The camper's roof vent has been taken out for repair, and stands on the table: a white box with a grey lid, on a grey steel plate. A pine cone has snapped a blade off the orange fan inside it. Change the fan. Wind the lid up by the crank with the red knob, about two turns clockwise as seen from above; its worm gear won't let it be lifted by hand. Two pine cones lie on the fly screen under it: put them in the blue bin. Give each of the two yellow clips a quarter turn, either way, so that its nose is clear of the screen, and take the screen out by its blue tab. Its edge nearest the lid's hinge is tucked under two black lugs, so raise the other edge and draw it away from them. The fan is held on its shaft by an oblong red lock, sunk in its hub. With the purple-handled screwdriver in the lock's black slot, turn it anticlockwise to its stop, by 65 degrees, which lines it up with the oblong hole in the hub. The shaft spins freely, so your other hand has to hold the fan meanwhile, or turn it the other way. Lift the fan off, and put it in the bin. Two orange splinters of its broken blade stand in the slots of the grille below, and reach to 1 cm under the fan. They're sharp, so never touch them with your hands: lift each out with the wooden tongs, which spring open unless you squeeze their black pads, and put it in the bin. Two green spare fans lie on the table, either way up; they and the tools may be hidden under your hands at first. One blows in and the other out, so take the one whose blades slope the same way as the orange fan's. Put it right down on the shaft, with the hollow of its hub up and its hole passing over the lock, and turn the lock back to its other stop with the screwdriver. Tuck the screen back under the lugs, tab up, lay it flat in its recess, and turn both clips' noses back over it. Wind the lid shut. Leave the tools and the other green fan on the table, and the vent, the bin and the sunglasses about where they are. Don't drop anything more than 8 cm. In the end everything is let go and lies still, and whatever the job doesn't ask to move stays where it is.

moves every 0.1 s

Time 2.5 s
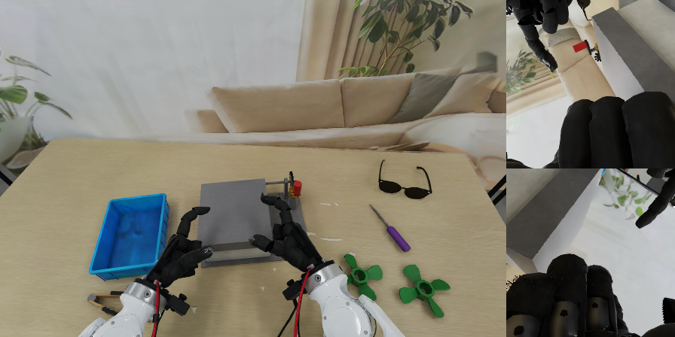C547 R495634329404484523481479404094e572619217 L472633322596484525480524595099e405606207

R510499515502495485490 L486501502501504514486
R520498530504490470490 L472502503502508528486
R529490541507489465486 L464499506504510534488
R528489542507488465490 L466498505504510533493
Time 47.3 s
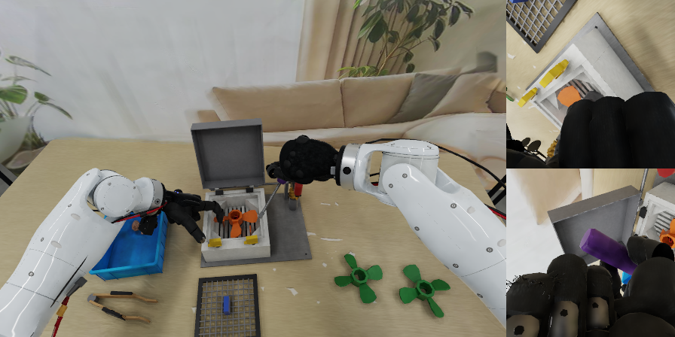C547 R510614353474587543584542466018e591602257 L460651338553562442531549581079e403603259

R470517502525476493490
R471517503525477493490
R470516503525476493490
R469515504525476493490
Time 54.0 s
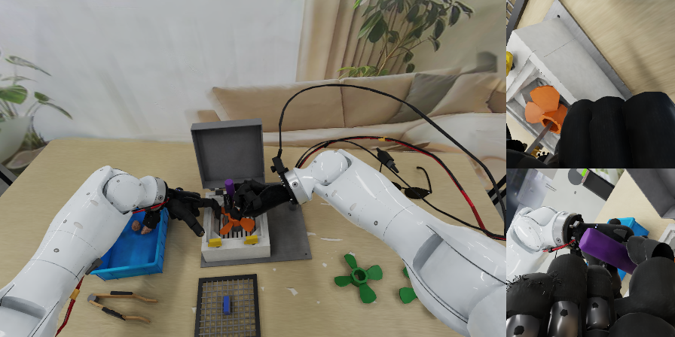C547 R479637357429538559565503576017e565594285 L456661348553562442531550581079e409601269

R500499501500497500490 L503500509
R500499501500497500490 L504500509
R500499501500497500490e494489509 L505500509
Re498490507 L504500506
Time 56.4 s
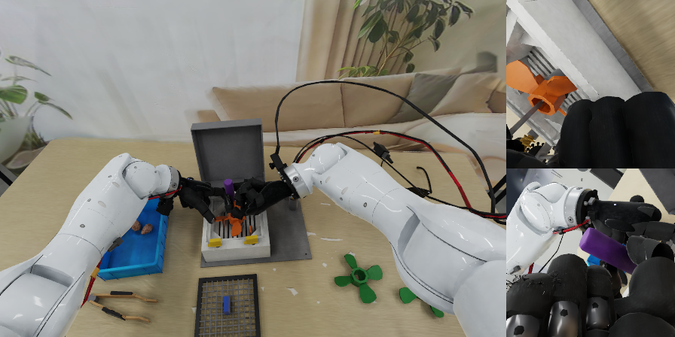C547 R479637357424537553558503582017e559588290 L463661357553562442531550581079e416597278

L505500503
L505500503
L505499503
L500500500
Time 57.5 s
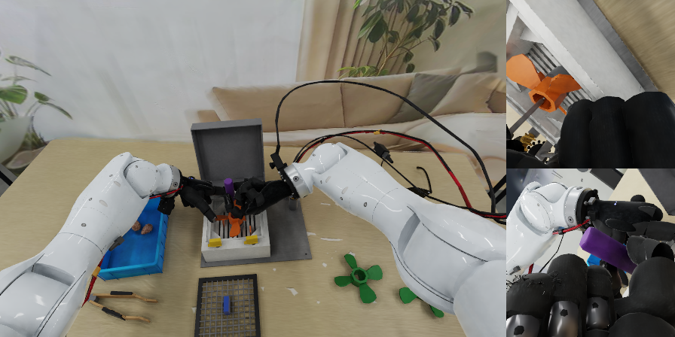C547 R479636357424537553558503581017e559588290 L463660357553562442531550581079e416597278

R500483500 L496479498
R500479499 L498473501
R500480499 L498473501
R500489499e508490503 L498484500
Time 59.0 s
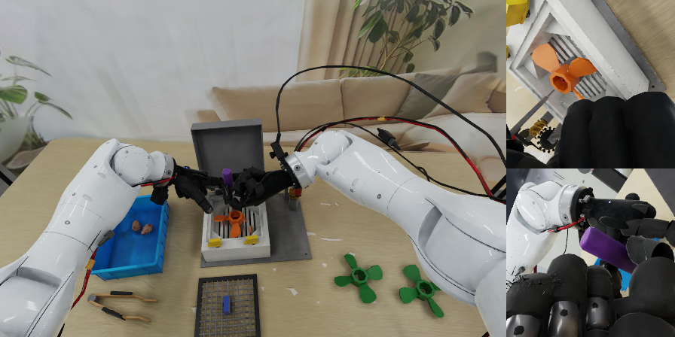C547 R480628357425539554560506580017e568585290 L462650357551564443532547582079e413597276

R539491500477522503490 L509503501522517506500
R551489500474526504490 L515503499527522507495
R549488497474525504490 L516504499529523507500
R547488498474525504490 L519504499528523507495
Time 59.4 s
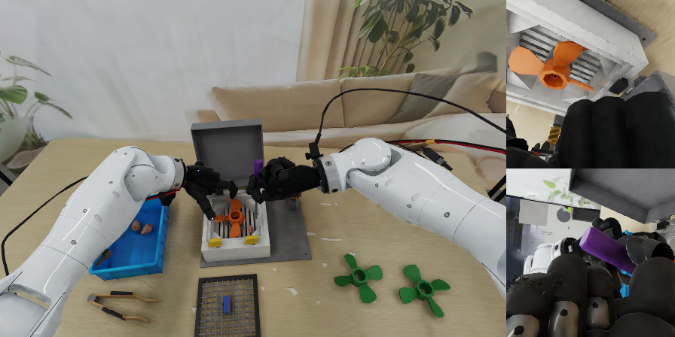C547 R499624358444558560583534544017e588585278 L467651359529588462553518583072e410599272

R547490498474526503490 L521505498526522507500
R547496498475526503490 L528506499521518505482
R546500497475525503490 L531508499516514503484
R547510498474525503490 L521506498508507501495e499497504
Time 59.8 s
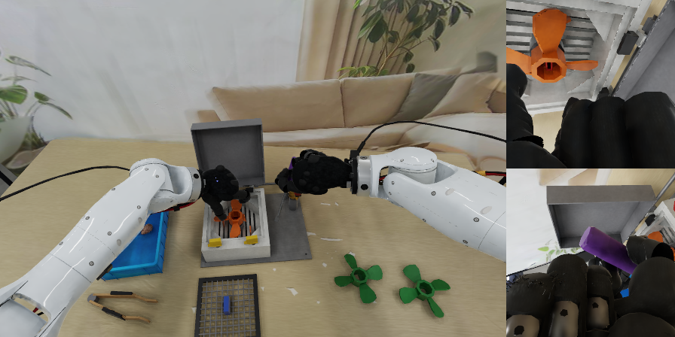C547 R518623358463577551588547494017e602582265 L476654359517597483570500571051e409600270

R547514499475525503490 L509502497e497495504
R547523499474526503490
R546528499474526503490 L502498501
R546537499474525503490 L502498501
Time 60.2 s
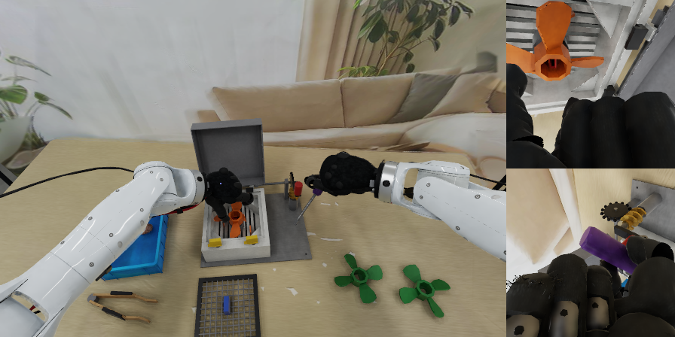C547 R535631357473590533577541451017e607580257 L477654358516597484571500571051e408599270

R547542500474526503490 L502498501
R549548501474526502490 L502499501
R549550501474525502490 L501499500
R547551501474526503490
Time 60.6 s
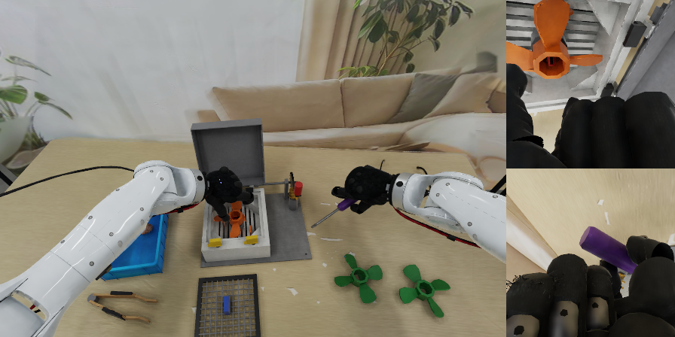C547 R556652357475597503545514412017e607583256 L477654359516597484571500571051e408599271

R547550502475526503490
R535547501482519502490
R523543502489512501490
R509533500494505500490 Le497496503
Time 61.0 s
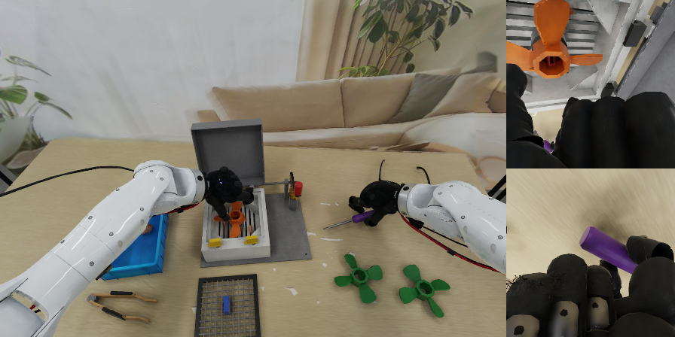C547 R568669358471595488524495403017e602587260 L477654359516597484571500571051e408599271

R503524499 Le496496503
R500512500500501500528e493509501
R500505499499501500528e497506498
R500500500500500501517
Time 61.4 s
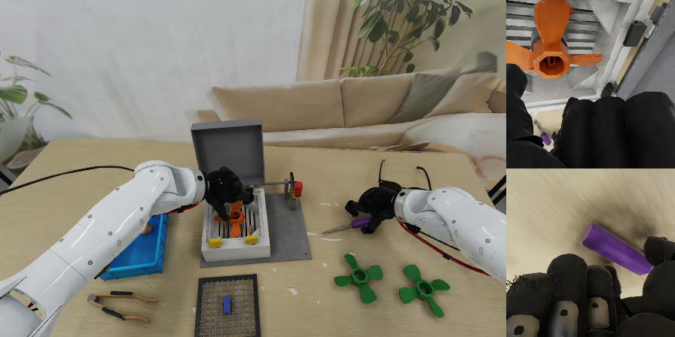C547 R568675358471595486522492403037e599591261 L478654359516597484571500571051e407598271

hold
hold
hold
hold
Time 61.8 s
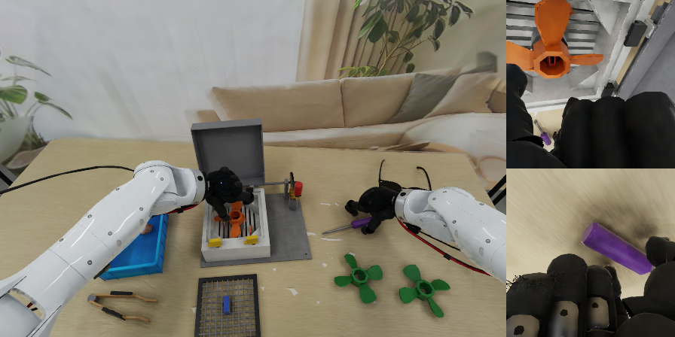C547 R569675358471595486522493403038e599591261 L478654359516597484571500570051e407598271

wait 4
L500510500
L499520500
L499524499500499501500
L500521498
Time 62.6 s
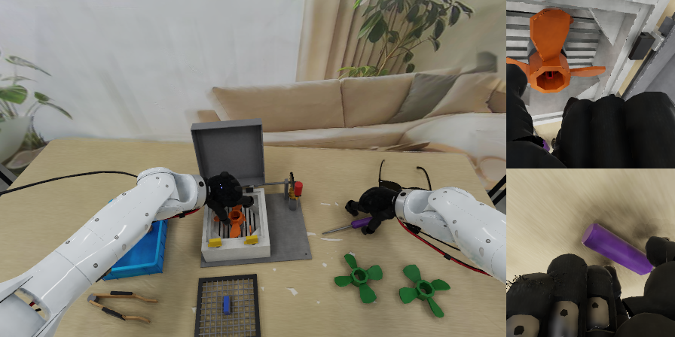C547 R569675358471595486522493403038e599591261 L477660359516598486571499571051e408599271

L501519497
L500518497
L500512498499500500470
L500506498499500500470
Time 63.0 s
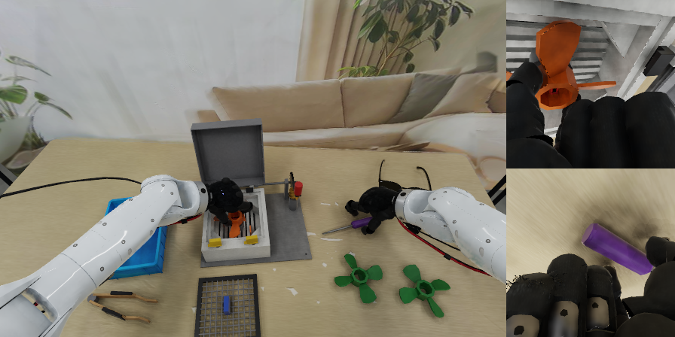C547 R569675358471595486522493403038e599591261 L477664359516598485570499571035e409599272

L500503499499500501490
L500503499499500501490
L500503499499500500490
L499496496499500501490
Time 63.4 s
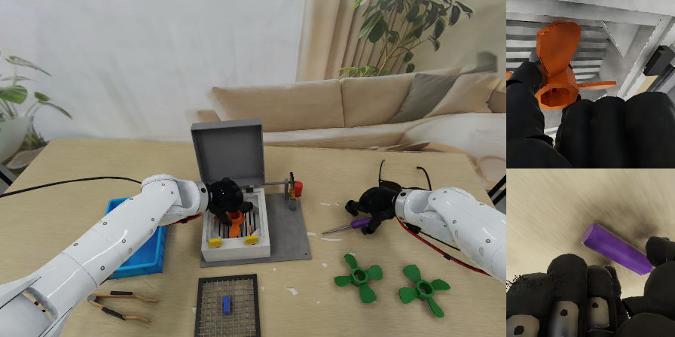C547 R569675358471595486522493403038e599591261 L477664359516598485571500571035e409599272

L498494495
L500491497
L500492498
L500488500
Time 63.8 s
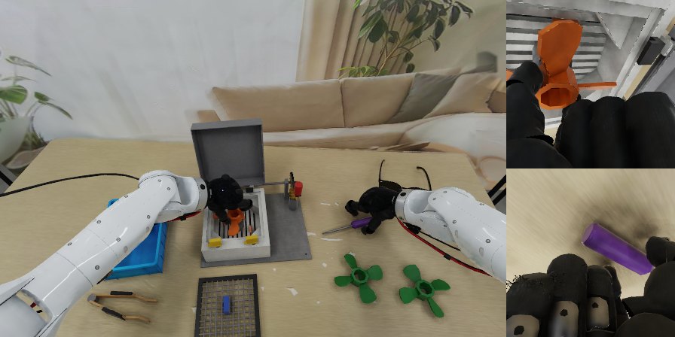C547 R569675358471595486522493403038e599591261 L477661358515598485571500571035e408599271

L500484501
L500469503
L500456504
L501468504
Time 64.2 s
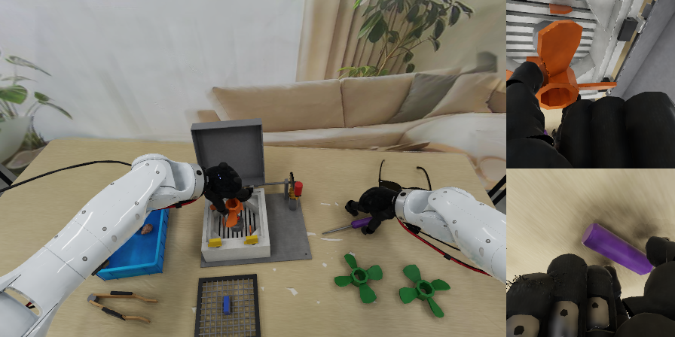C547 R569675358471595486522493403038e599591261 L477648359515597484570501571035e406597272

L501488502
hold
L499502499
L499502499
L499502499
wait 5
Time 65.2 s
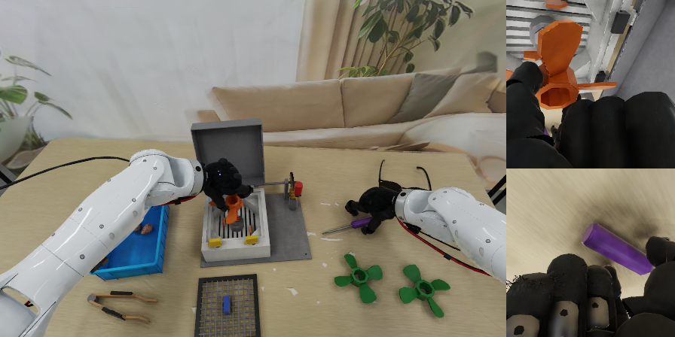C547 R569675358471595486522493403038e600590261 L477647359515598484571501571035e404597271

hold
R499480499500501500500 L475497493499491500490
R497459499499501501500 L450494486499482500490
R482454493500507506500 L438493483500479500490
R467461486500512511500 L443492481500480499490
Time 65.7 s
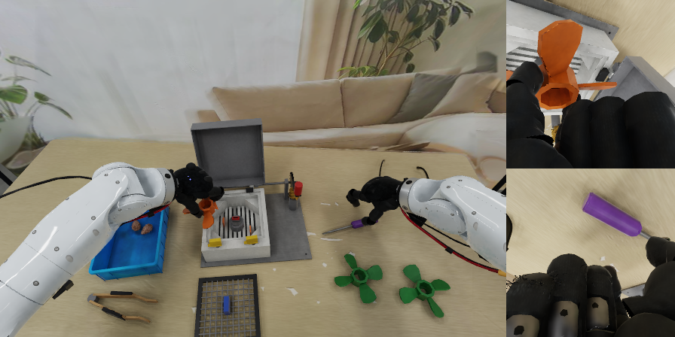C547 R564661356464592488514493401038e605586256 L457645355519597487551502586035e394597259

R454470474497514514506 L443495481500480499490
R450471473497516514506 L442498481500479500490
R448470472497516515505 L442504481500479500490
R447470471497516516500 L442507481500480500490
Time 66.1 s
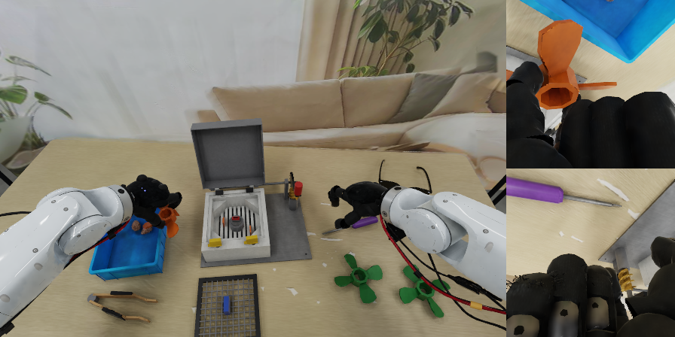C547 R545649347443582497490490401044e609585248 L432646348522597493522502597035e383593243

R449471471497516515500 L441511481500480500490
R448470471497516515500 L441513482500479500490
R448470472497516516506 L453520485500483499490
R445469472498516517506 L464524488500487499490
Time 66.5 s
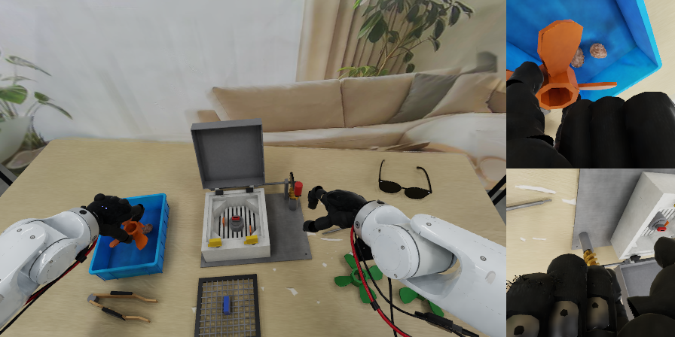C547 R525637337427568512468482407048e607589244 L411652342523597499496501600035e379589232

R445469471497516516505e478535492 L478538492499492500490
R445469471497516517500e468544492 L491548496500497500490
R466480482498509511500 L500546497
R486493491499501504500 L500537499
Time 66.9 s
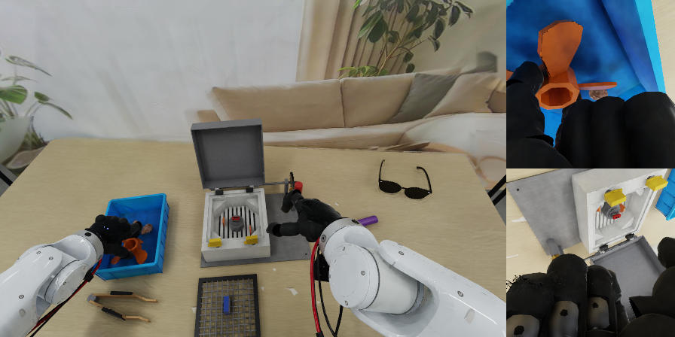C547 R509627329420555524456473414050e599601242 L406669340523597500491502600035e382594231

L500519502500500500521
L501506501500500500521
L502498503500500499511
L502498502
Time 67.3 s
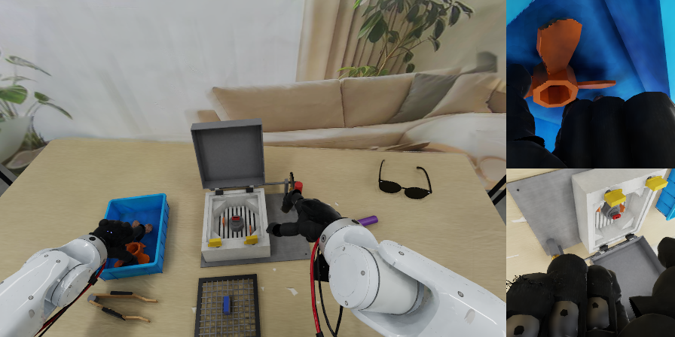C547 R509627329420555524456473414050e599601242 L406673340523597500491503600049e384595232

L502498502
L501499502
L501499501
hold
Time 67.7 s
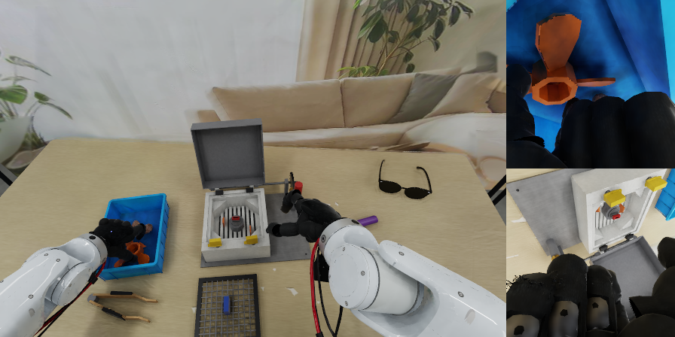C547 R509627329420555524456473414050e599601242 L406672340524597500491502600049e383595232

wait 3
L501475500
L500450501
L499444493502502501500
L500454481502504501500
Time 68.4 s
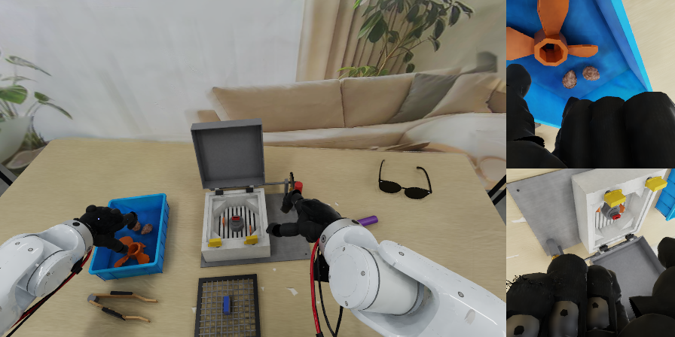C547 R509627329420555524456473414050e599601242 L406657340524597500491502600049e379589229

L500476458500506500500
L499490444500508500500
L498502430499510500505
L498504426500512500505
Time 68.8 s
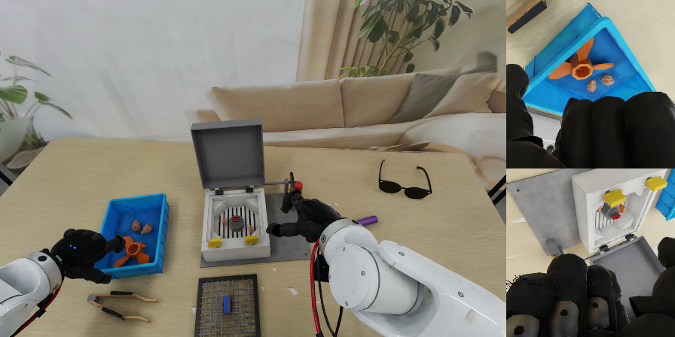C547 R509627329420555524456473414050e599601242 L406651316525597499505500600052e372571214

L497512441499511500505
L496519459499508499500e502484482
L496534487500507499507e495501513
L496550505499507500506
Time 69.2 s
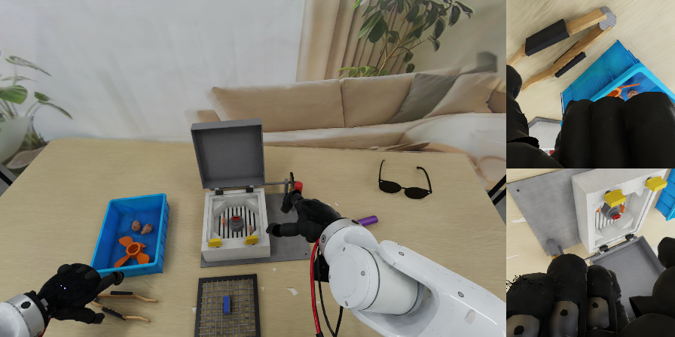C547 R509627329420555524456473414050e599601242 L406658303526596496516500599058e372565207

L496533509499504501500
L498511503
hold
hold
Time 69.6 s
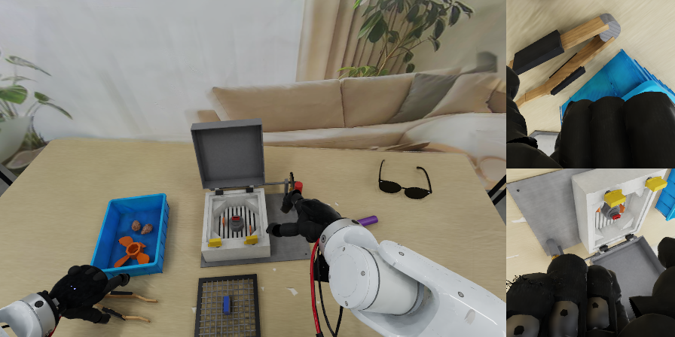C547 R509627329420555524456473414050e599601242 L405666305525597495520500598060e372571213

hold
L498514500501499500505
L496528501501499500505
L496529500
L498522501
